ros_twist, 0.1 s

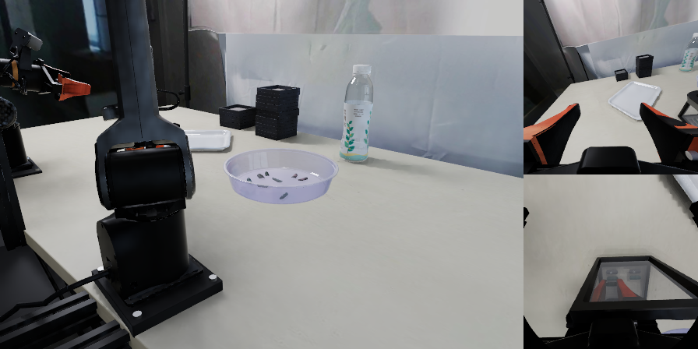R 187 40 24, 0 3 -100, 100 -6 0, 21. L 170 294 177, 98 3 -21, -1 -98 -17, 100. Camera -194 -637 289, 69 63 -36, 67 -74 0

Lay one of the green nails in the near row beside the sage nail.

right_twist: {linear: {x: 0.000, y: 0.000, z: 0.000}, angular: {x: 0.00, y: 0.00, z: 0.00}}
right_gripper: {position: 0.018}
left_twist: {linear: {x: 0.000, y: 0.000, z: 0.000}, angular: {x: 0.00, y: 0.00, z: 0.00}}
left_gripper: {position: 0.100}
